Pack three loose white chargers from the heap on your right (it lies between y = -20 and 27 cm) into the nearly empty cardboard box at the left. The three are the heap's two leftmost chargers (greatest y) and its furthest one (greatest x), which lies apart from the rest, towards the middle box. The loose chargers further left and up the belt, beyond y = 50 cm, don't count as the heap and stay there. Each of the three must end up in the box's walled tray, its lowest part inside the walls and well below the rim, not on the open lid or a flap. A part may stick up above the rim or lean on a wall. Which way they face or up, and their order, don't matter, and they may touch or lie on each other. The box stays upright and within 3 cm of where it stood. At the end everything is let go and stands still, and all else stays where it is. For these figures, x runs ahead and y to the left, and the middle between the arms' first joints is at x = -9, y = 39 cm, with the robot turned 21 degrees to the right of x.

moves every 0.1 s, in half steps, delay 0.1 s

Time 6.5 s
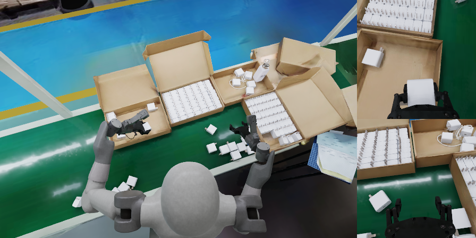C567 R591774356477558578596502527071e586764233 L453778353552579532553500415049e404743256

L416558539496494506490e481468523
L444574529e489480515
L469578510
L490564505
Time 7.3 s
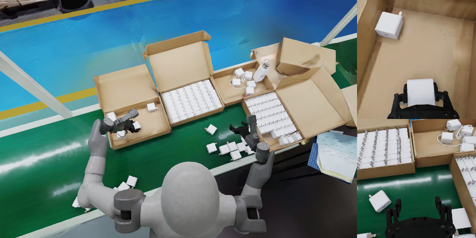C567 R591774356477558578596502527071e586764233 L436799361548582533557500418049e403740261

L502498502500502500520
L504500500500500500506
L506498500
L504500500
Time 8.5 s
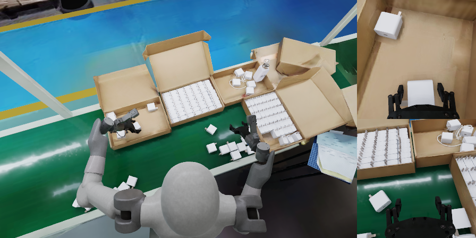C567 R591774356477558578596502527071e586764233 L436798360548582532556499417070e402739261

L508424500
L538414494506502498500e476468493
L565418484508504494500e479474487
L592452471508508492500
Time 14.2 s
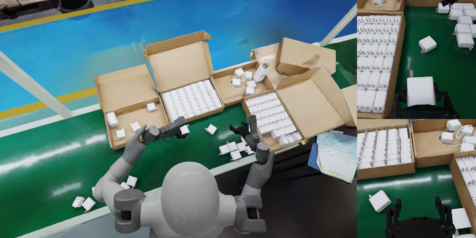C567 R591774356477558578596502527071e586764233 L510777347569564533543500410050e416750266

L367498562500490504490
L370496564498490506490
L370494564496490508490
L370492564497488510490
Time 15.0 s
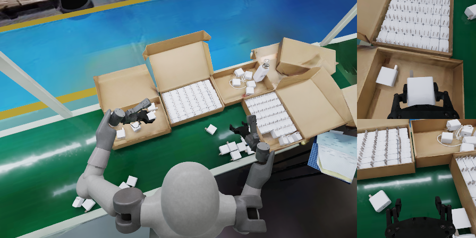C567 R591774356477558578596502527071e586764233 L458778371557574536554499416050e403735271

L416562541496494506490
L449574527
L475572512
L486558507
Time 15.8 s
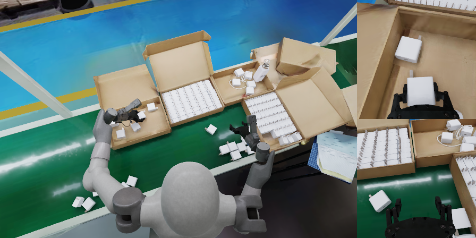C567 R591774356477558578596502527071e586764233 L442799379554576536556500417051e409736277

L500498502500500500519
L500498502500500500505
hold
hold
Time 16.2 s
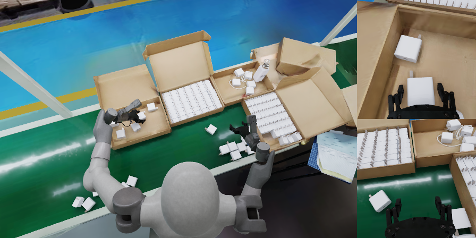C567 R591774356477558578596502527071e586764233 L442799379554576536556500417070e409736277

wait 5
R492502500498496500500 L500486500
R484506501496490498500 L500472500
R464512500490478495500 L496436500500498500500
R446518501486470493500 L494406502500496500500
R430524502481460489500 L466390496500492504500
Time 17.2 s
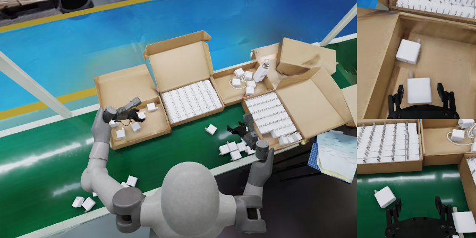C567 R585776356470562572593502537071e591762235 L442791378553577535557498418070e406733276

R418530503479452487500 L441390483500488506500
R418534503481450483500 L404416472498484506500
R422536505483452481500 L384442463496484506500
R438534504487460483500 L386470465496486506500
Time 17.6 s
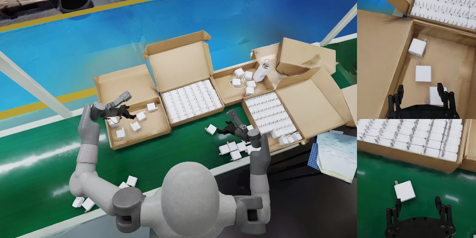C567 R569783356456575549576501565071e604756246 L428772374547580538564499423070e398725271

R454532505491466486500 L404486468498488504500e468460462
R474526504493478490500e528468538 L436496476498492502500e476468473
R492518502498486494500e529470524 L453500485498494504500
R504510502500494496500 L482498495
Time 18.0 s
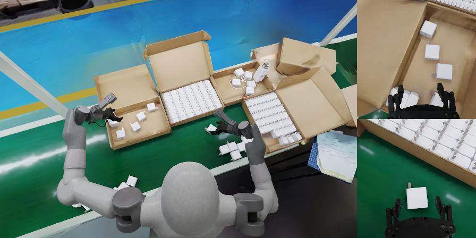C567 R560789356453581535560500580071e610750256 L411769368542581540569500428070e392719264

R502504502 L494498496
L500498498
L498500500
hold
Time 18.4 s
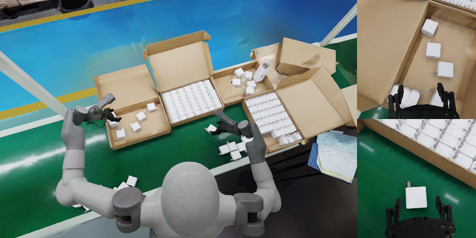C567 R560789356453582534559500581071e611749257 L410769368541582540570500428070e392718263

hold
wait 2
R490516503
R482530505
R480546501
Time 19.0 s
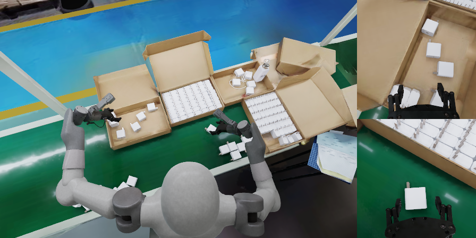C567 R559791357454582534559500581071e610749258 L410769368541582540570500428070e392718263

R488556501500498500500e492508498
R494546496e498502498
R500530496
R502514498500500500460
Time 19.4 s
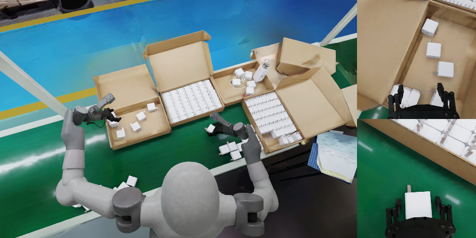C567 R557800358453582534559499581071e608751257 L410769368541582540570500428070e392718263

R498506496498498500460
R498502498498498500460
R498502498500500500460
R500502498500500500460
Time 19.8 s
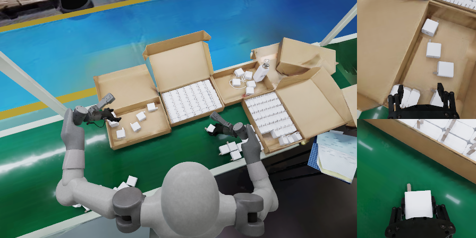C567 R557801358453582533558500581050e608751258 L409769368541582540570500428070e392718263

R500502498500500500460
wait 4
R500488498
R500474500
R496438502
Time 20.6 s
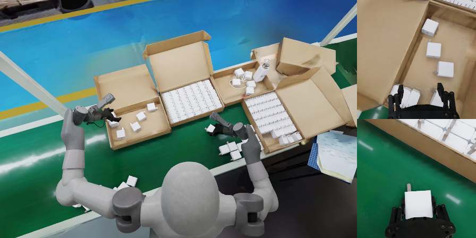C567 R557801357453582533558500581050e608751257 L409769368541582540570500428070e392718263

R492408506504498502490
R463392514508486508490
R437392516511478511490
R401420518513476513490e493480552
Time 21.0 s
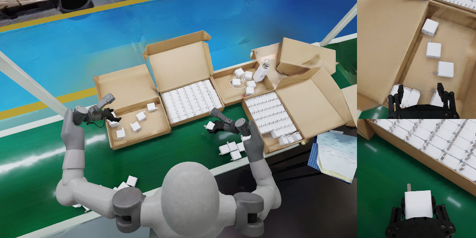C567 R552784357449580531553501585050e610747262 L409769368541582540570500428070e392718263

R375450519511474515490e473492558
R363480516509476512490
R361488518507482512490
R359494516504490508490
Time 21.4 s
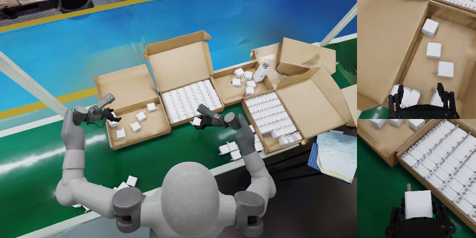C567 R531776360438573527540500592050e606746271 L409769368541582540570500428070e392718263

R359496518
R357496514500504496490
R357494514498510492490
R355492515495518490490
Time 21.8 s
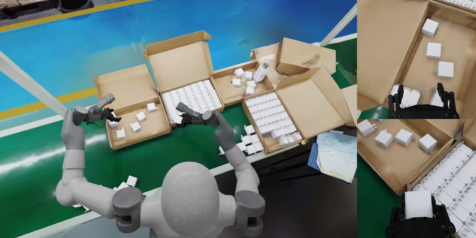C567 R499777364438573527540500592050e584750282 L409769368541582540570500428070e392718263

R357494514493524488490
R360514512493522488490
R368536510491520488490
R404562506494512492490
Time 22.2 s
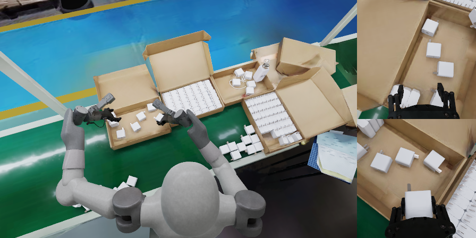C567 R471781367449580533555500584050e558748288 L409769368541582540570500428070e392718263

R441578512500506492490
R475574510502504494490
R495560510
R498538506
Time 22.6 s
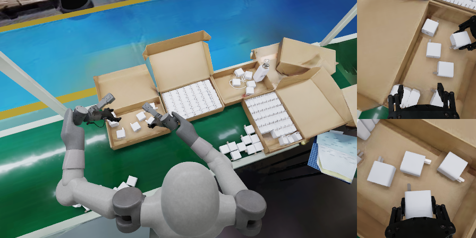C567 R460795367453582533559501581050e552741293 L409769368541582540570500428070e392718263

R502522506
R498506504
R498498504
R498494504
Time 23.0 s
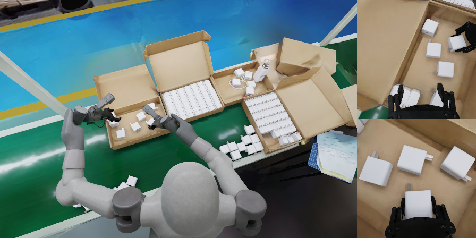C567 R460801367454582533559500581050e551740294 L409769368541582540570500428070e392718263

R498494504
R498494504
R498494504
R500496502
hold
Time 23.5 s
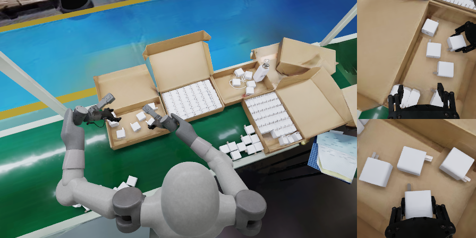C567 R460800368454582534559500581050e551740294 L409769368541582540570500428070e392718263

hold
R502500502500500500522
R500500502500500500522
R500500502500500500519
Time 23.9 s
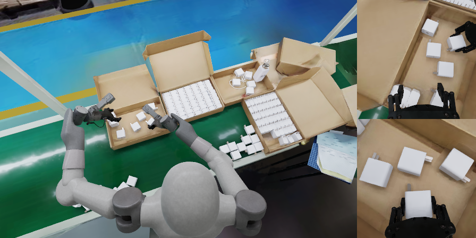C567 R460800368454582534559500581059e551740294 L409769368541582540570500428070e392718263

hold
hold
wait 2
R500490500
R500478498
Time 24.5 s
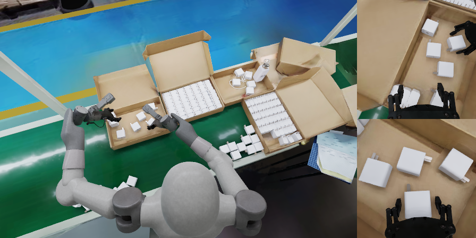C567 R460800368454582534559500581070e552740294 L409769368541582540570500428070e392718263

R500450500
R502428504e515478521
R500416506e516472525
R504418508
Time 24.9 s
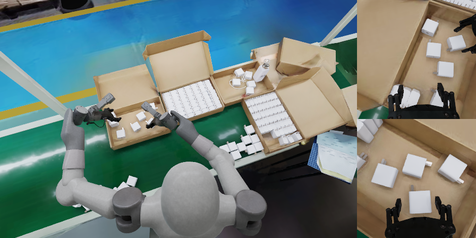C567 R459789367453582533559501581070e553738296 L409769368541582540570500428070e392718263

R500442504
R500462504
R500482502e507484512
R500492502e509486510
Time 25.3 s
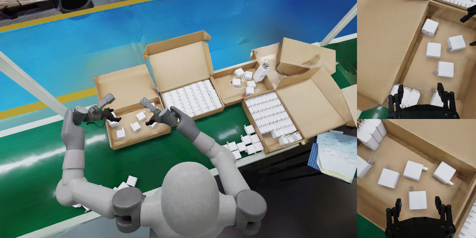C567 R459779368453582533558500581070e554735299 L409769368541582540570500428070e392718263

R506498506
R504500502
hold
hold
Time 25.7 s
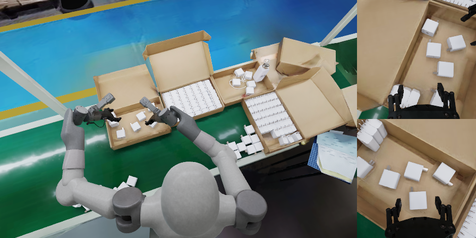C567 R459778368453582534558500581070e555733300 L409769368541582540570500428070e392718263

hold
hold
hold
hold
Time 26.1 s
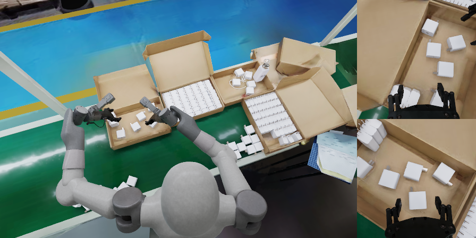C567 R460778368454582534559500581070e555733300 L409769368541582540570500428070e392718263

hold
hold
hold
hold
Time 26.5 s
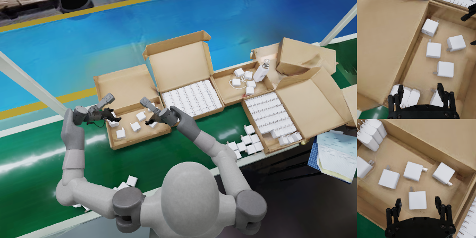C567 R460778368454582534559500581070e555733300 L409769368541582540570500428070e392718263

hold
hold
hold
hold
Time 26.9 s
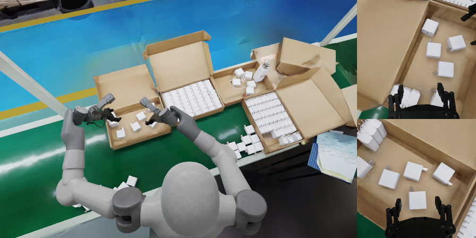C567 R460778368454582534559500581070e555733300 L409769368541582540570500428070e392718263

done
